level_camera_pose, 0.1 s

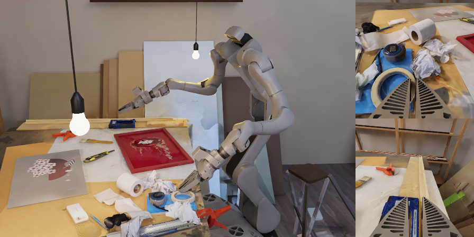R -396 753 2208, -88 47 -5, -9 -7 99, 33. L 20 819 1318, -71 70 -5, -7 0 100, 11. Camera 855, 0 34 94, 100 0 0
R401688802412547495491493599033 L505705579429570495493500600011

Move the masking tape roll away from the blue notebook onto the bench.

R401688802412547495491493599034 L505697579428570495494500600005
